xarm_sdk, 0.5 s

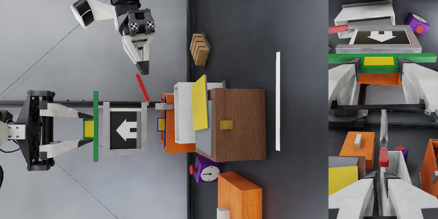R 170 -72 182, 1 98 -19, 100 0 5, 7. L 169 52 302, 2 1 -100, 0 100 1, 40. Camera -297 11 227, 98 1 -17, -17 0 -98
right.set_servo_cartesian([170.0, -71.7, 182.2, 164.5, -78.8, 105.5])
right.set_gripper_position(103)
left.set_servo_cartesian([169.3, 52.0, 301.6, 179.6, 1.4, 180.0])
left.set_gripper_position(559)

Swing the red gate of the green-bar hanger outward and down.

right.set_servo_cartesian([172.7, -60.7, 214.2, 165.1, -78.6, 104.0])
right.set_gripper_position(84)
left.set_servo_cartesian([168.3, 51.6, 301.6, 179.6, 1.4, 179.8])
left.set_gripper_position(0)
